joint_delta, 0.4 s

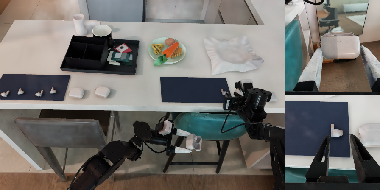R joints -3 130 -77 -26 8 -4, 577 -337 47, 90 10 -42, 11 -99 0, 33. L joints -39 167 -101 -79 -57 -15, 370 -156 3, -14 -98 10, -99 15 1, 60. Camera 5 15 751, 61 2 -79, 6 -100 2

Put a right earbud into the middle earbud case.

R502514492491500500501 L499495508497503501459
